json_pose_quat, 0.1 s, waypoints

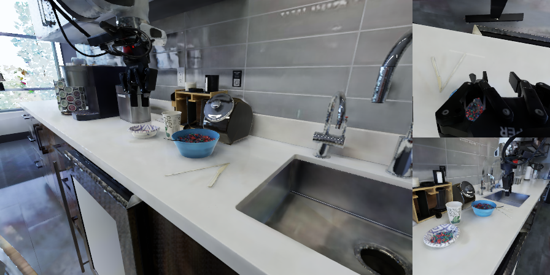R 415 -39 355, -12 -10 -99, 1 99 -10, 45. Camera 28 -503 437, 81 49 -31, 52 -85 0
{"arm": {"position": [0.415, -0.039, 0.355], "rotation": [0.059, -0.009, -0.997, 0.051], "gripper": 0.045}}

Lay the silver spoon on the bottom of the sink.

{"arm": {"position": [0.447, -0.069, 0.328], "rotation": [0.053, -0.003, -0.997, 0.055]}}
